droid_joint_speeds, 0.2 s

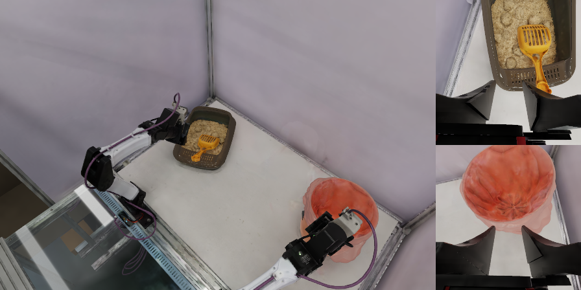R joints -15 67 68 -30 -13 3, 351 -358 280, 89 0 -47, -8 -99 -15, 52. L joints 5 70 58 -33 -11 -12, 324 360 175, 66 24 -71, 36 -93 2, 55. Camera -155 -346 1200, 44 42 -79, 69 -72 0

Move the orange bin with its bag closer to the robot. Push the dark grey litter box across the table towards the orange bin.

[-0.14, 0.53, 0.48, -0.10, -0.18, -0.20, 0.42, 0.13, 0.52, 0.38, -0.06, -0.02, 0.04, 0.36]
